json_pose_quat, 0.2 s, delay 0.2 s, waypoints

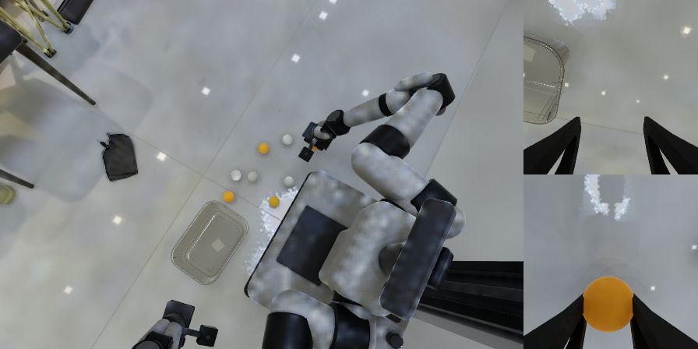R 238 -355 47, -1 2 -100, 100 -4 -1, 33. L 300 367 279, 0 1 -100, -26 96 1, 53. Camera 193 118 1239, 13 -21 -97, -86 -51 0
{"right": {"position": [0.238, -0.355, 0.047], "rotation": [0.010, -0.722, -0.692, -0.003], "gripper": 0.033}, "left": {"position": [0.300, 0.367, 0.279], "rotation": [0.000, -0.132, 0.991, 0.004], "gripper": 0.053}}

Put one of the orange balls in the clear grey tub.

{"right": {"position": [0.243, -0.361, 0.075], "rotation": [-0.003, -0.721, -0.693, -0.002], "gripper": 0.029}, "left": {"position": [0.300, 0.367, 0.280], "rotation": [0.000, -0.132, 0.991, 0.003]}}
